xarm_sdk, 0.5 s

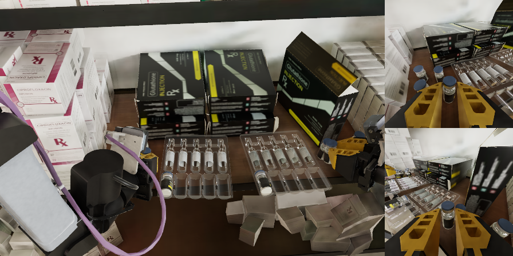R 325 -323 71, 77 60 -21, 61 -79 1, 20. L 345 71 63, 89 -35 -29, -37 -93 0, 20. Camera -86 6 569, 70 -6 -71, -8 -100 0
right.set_servo_cartesian([324.6, -323.1, 71.2, 178.6, -77.9, 39.1])
right.set_gripper_position(181)
left.set_servo_cartesian([344.6, 71.2, 63.2, 179.2, -73.0, -20.8])
left.set_gripper_position(184)

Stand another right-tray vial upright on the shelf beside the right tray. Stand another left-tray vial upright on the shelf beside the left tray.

right.set_servo_cartesian([320.2, -321.6, 63.1, 184.8, -80.0, 35.0])
right.set_gripper_position(73)
left.set_servo_cartesian([347.2, 75.4, 56.6, 182.4, -74.8, -23.2])
left.set_gripper_position(82)
